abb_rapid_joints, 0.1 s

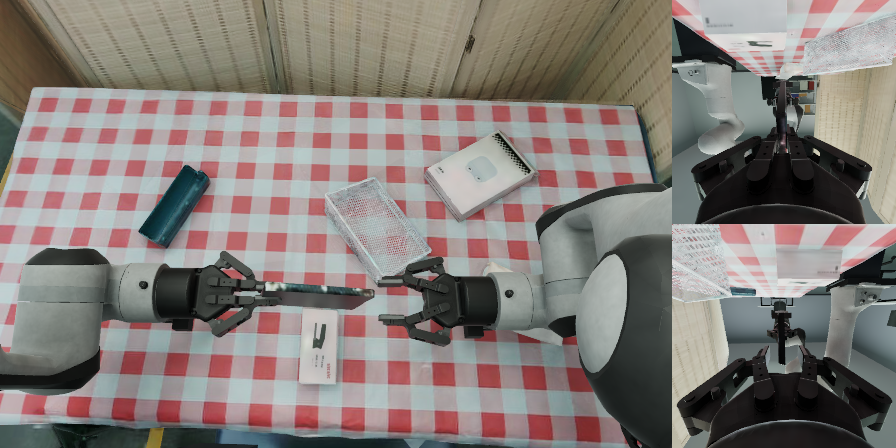R joints 7 19 -24 -153 75 80 -38, 308 -88 175, -2 100 0, -100 -2 0, 45. L joints 31 10 -12 -158 -72 89 -57, 307 94 201, 2 -100 -2, 100 2 2, 8. Camera 145 -18 869, 38 2 -92, 3 -100 -1
T_ROB_R: MoveAbsJ [7.4,18.8,-23.6,-153.3,75.0,80.2,-38.0], vmax, fine, tool0;
T_ROB_R: g_MoveTo 44.8;
T_ROB_L: MoveAbsJ [31.0,9.7,-12.1,-157.9,-71.8,89.0,-56.7], vmax, fine, tool0;
T_ROB_L: g_MoveTo 7.6;

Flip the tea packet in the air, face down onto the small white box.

T_ROB_R: g_MoveTo 45.2;
T_ROB_L: MoveAbsJ [30.9,9.1,-11.5,-158.0,-71.5,87.5,-58.2], vmax, fine, tool0;
T_ROB_L: g_MoveTo 0.0;
